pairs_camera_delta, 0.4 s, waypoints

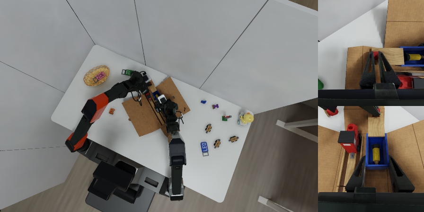R -2 -50 1109, -42 -65 63, 87 -48 9, 40. L -57 -144 1108, 61 -21 76, 50 85 -17, 8. Camera 1103, 0 -20 -98

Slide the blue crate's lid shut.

R: rotation rx=-0.5 ry=+0.0 rz=-0.2 grip=-11 | L: position x=+15 y=+29 z=-6 rotation rx=+0.1 ry=-0.6 rz=-0.2 grip=-8
